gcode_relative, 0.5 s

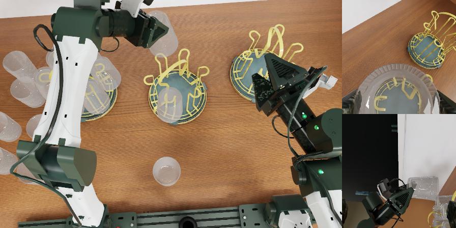R 298 -172 359, 90 43 5, 5 1 -100, 93. L 457 55 325, 39 -69 -61, -74 -63 23, 68. Camera 15 32 903, 34 0 -94, -6 -100 -2

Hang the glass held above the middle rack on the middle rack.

T1 G91 G1 X-8.3 Y-13.9 Z0.0 A0.0 B0.0 C-0.9 S92.9
T2 G91 G1 X0.7 Y-0.2 Z-23.9 A6.1 B-2.9 C-3.7 S27.0
